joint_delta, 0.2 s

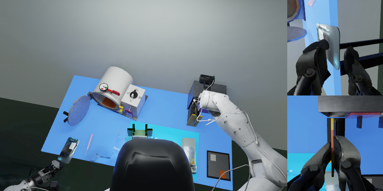R joints 3 -38 11 -92 -13 49 72, 561 -288 250, 50 -8 -86, -15 -99 0, 3. L joints 123 -23 -77 -68 108 39 53, 233 467 15, 69 -61 -38, -41 11 -91, 20. Camera 64 4 1167, 48 2 -87, 5 -100 1

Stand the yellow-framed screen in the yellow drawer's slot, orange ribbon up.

R494503500498502500493497 L499500501501500500501499
